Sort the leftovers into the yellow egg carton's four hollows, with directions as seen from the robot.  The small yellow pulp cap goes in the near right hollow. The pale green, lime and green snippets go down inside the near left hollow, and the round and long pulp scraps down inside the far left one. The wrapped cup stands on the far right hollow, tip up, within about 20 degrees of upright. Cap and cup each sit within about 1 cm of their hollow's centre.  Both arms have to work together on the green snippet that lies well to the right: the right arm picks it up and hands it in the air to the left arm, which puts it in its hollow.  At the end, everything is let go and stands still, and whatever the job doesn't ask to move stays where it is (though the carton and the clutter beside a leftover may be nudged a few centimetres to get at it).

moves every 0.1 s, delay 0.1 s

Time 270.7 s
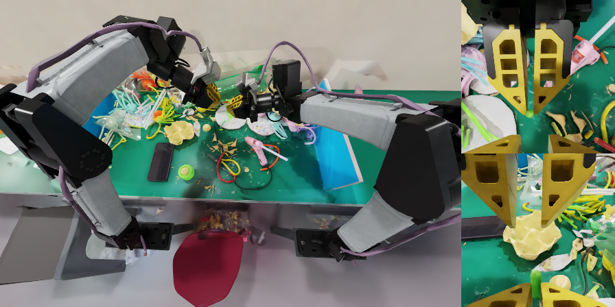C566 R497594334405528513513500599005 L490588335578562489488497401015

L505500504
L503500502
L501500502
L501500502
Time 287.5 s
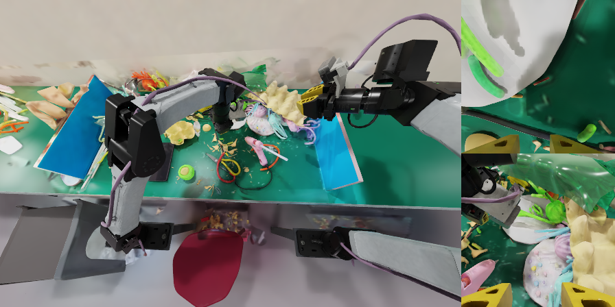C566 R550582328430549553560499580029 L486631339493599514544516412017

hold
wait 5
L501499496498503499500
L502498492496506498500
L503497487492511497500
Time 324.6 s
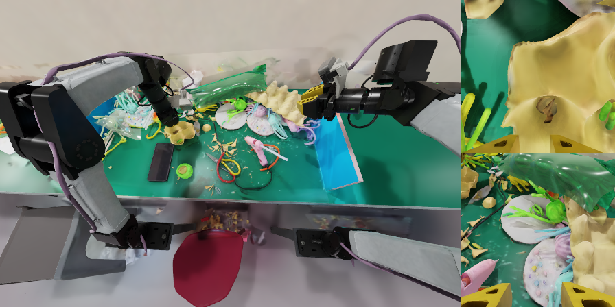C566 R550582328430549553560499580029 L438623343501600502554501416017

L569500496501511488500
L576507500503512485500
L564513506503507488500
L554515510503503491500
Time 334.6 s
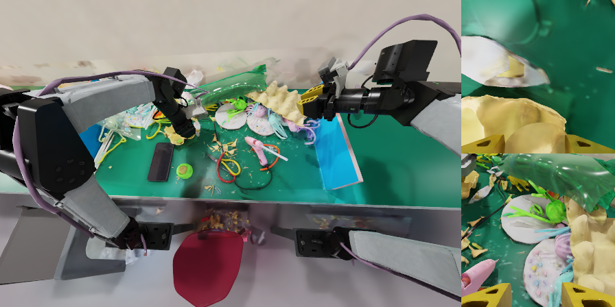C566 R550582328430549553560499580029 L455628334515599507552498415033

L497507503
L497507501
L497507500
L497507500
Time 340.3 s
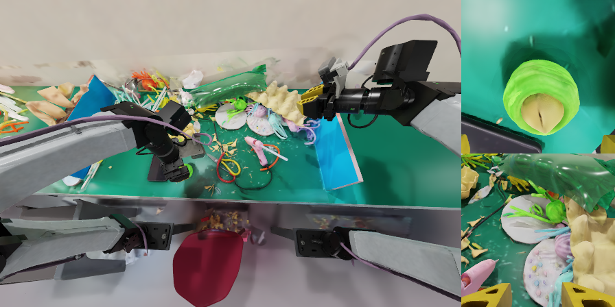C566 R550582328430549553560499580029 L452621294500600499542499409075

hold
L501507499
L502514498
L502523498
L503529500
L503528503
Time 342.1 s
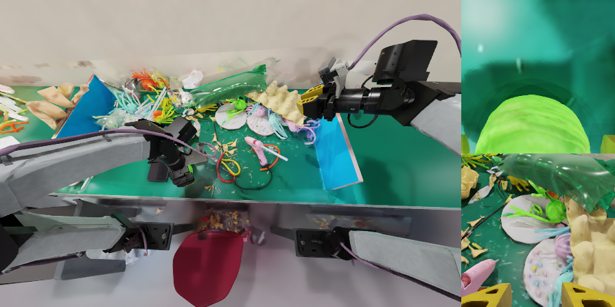C566 R550582328430549553560499580029 L452634293500600499542499409075

hold
hold
L499500500500500500495
L499500501500500500495
L499500501500501500491
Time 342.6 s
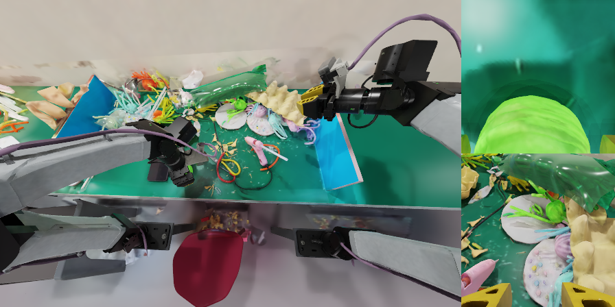C566 R550582328430549553560499580029 L452635293500600499542499409072

L499500501500501500491
L499500501500501500491
L499500501500500500491
L499500500500500500491
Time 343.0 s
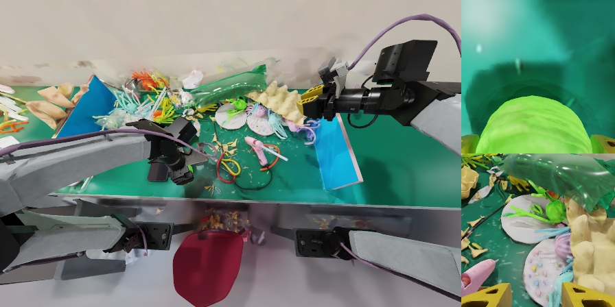C566 R550582328430549553560499580029 L452635293500600499542499409060

L500500500500501500491
L500500500500501500491
L500500500500501500491
L500500500500500500491
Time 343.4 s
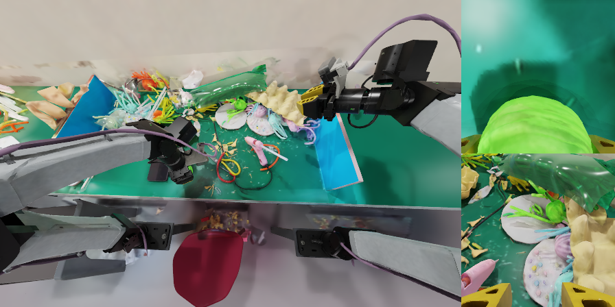C566 R550582328430549553560499580029 L452635293500600499542499409054

L500500500500500500495
L500492500500500500495
L500484500500500500495
L499466503500500500506
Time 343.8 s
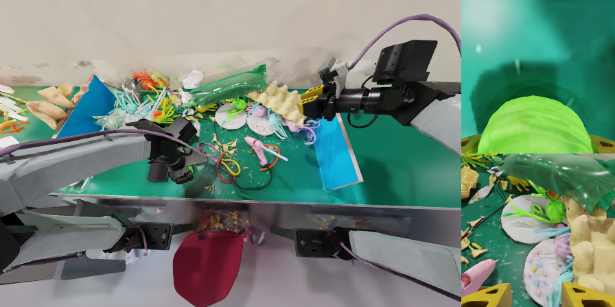C566 R550582328430549553560499580029 L452634293500600499541499409054

L500450507
L496448530501494499500
L490455547500488499500
L484473561498481500500
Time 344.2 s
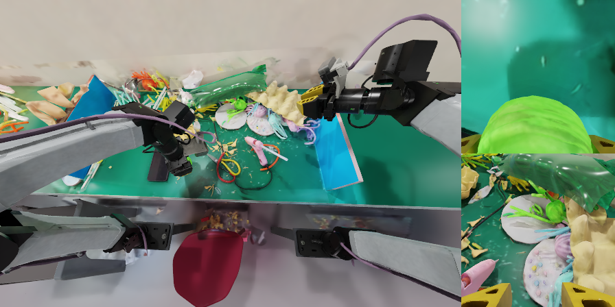C566 R550582328430549553560499580029 L453622300501600502544501410054

L484490563495478501500
L485496563495477501500
L487494565497475500500
L489493560498479500500
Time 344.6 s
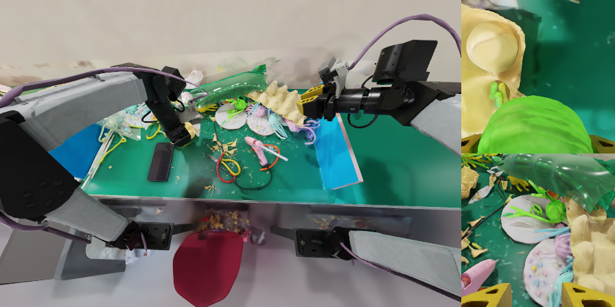C566 R550582328430549553560499580029 L449619324501600500562500422054

L490494553498482500500
L492501536496489500500
L493506524496493501500
L494511508495496501500
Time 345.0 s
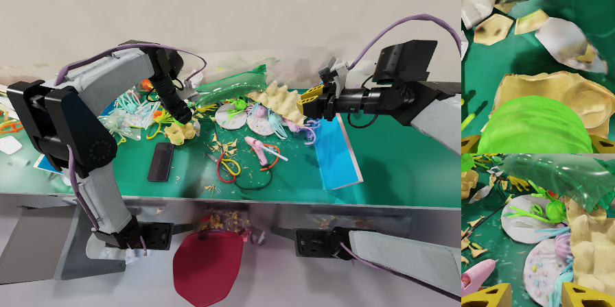C566 R550582328430549553560499580029 L447619344501600502574501432054

L496513500496497500500
L498511498498498500500
L498510498
L499507500
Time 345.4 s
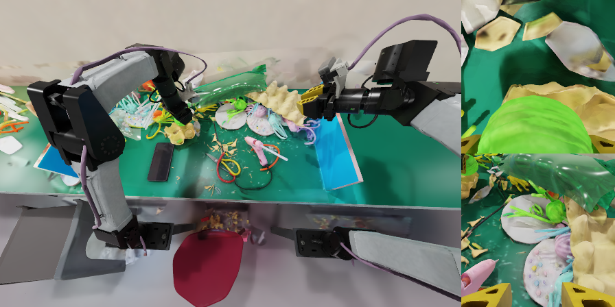C566 R550582328430549553560499580029 L446623345500600499574499433054

L499503502
L499500502
hold
hold
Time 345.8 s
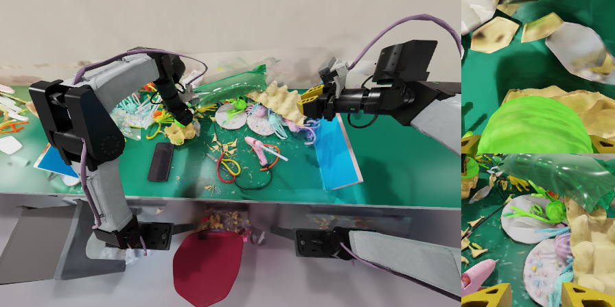C566 R550582328430549553560499580029 L446625345500600499575499433054

hold
hold
hold
hold
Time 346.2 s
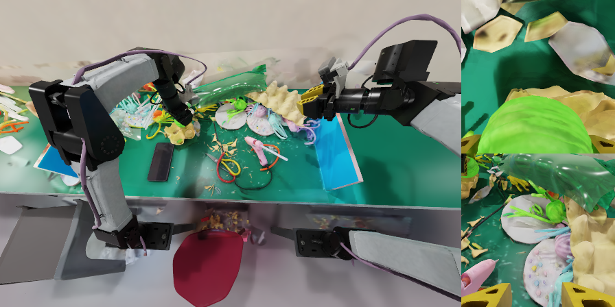C566 R550582328430549553560499580029 L445625345500600499575499434054

L501499500500500500527
L501499500500500500527
L501499500500500500516
hold
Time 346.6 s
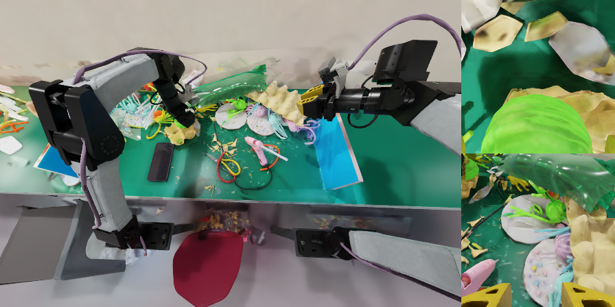C566 R550582328430549553560499580029 L445625345500600499576499435079

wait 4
L501491500
L501484500
L500470500
L500462498
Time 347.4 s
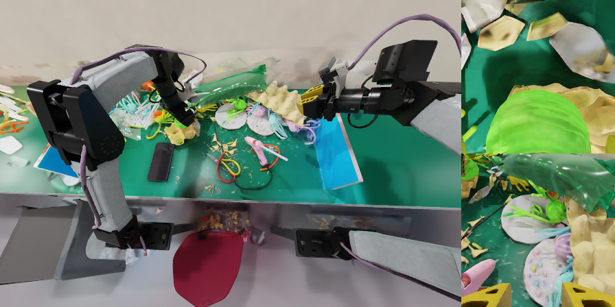C566 R550582328430549553560499580029 L445622346500600500576500435080

L497463489
L494469479496500501500
L489478467494500501500
L486474462
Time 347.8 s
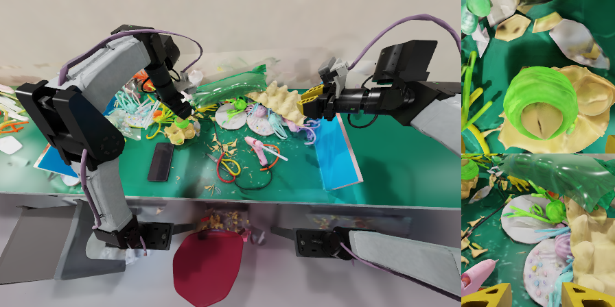C566 R550582328430549553560499580029 L445613345500600500576500435080

L486473465
L489475473
L493483483
L495490486
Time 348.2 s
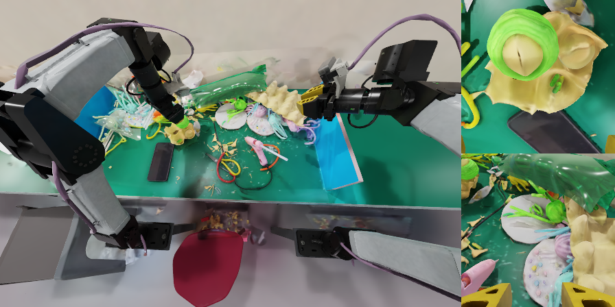C566 R550582328430549553560499580029 L441606336500600498577499436080

L496494490
L496494493
L497492495
L497492496
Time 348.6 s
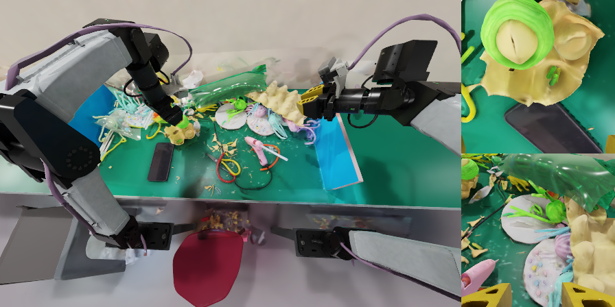C566 R550582328430549553560499580029 L441606334500600497577498436080

L498492495
L498492495
L498493496
L499496498
hold
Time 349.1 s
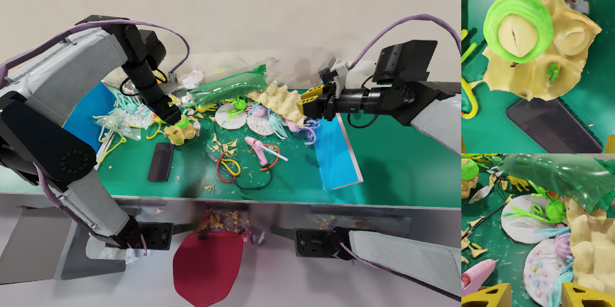C566 R550582328430549553560499580029 L440604333500600499576499435080

hold
hold
hold
hold
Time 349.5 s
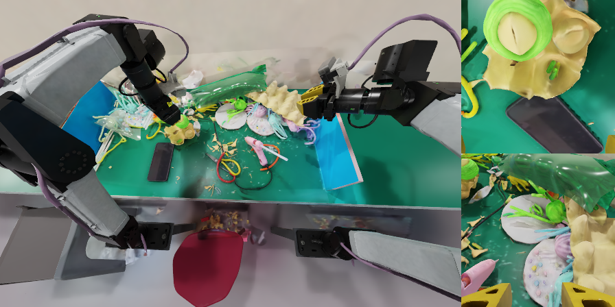C566 R550582328430549553560499580029 L440604333501600499576499435080

hold
hold
hold
hold
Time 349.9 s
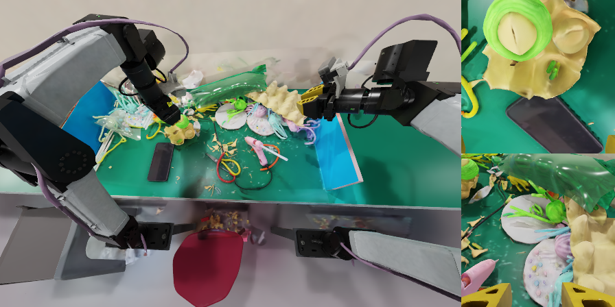C566 R550582328430549553560499580029 L440604333501600499576499435080

hold
hold
hold
hold
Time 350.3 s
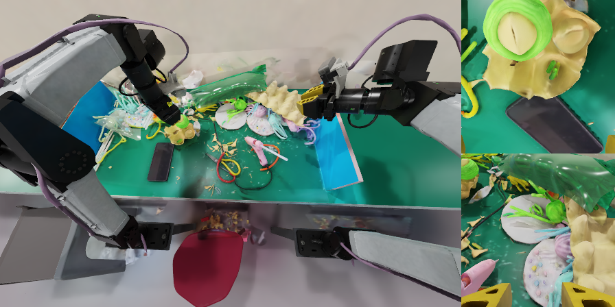C566 R550582328430549553560499580029 L440604333501600499576499435080

hold
hold
hold
hold
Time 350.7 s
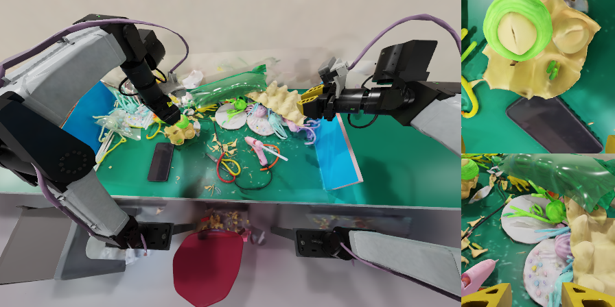C566 R550582328430549553560499580029 L440604333501600499576499435080

done
